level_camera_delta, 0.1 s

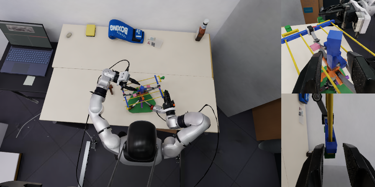R 152 852 305, -17 3 98, -1 -100 3, 26. L -8 824 330, 92 28 -29, -29 -3 -96, 32. Camera 1079, 1 94 33, 100 -1 0

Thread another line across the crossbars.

R503502500499501500501 L482497512499486513501
